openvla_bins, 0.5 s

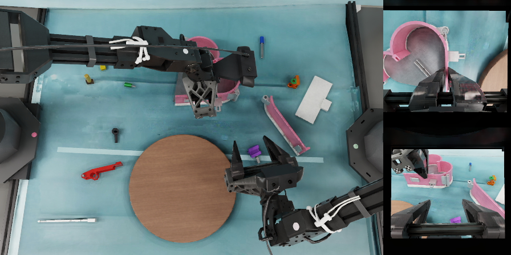R 132 34 757, -19 -84 52, 98 -16 9, 65. L 38 -78 816, 21 25 95, 7 96 -27, 3. Camera 815, 4 -27 -96

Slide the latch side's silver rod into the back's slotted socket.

128 128 128 128 128 128 255 127 127 129 127 128 135 0
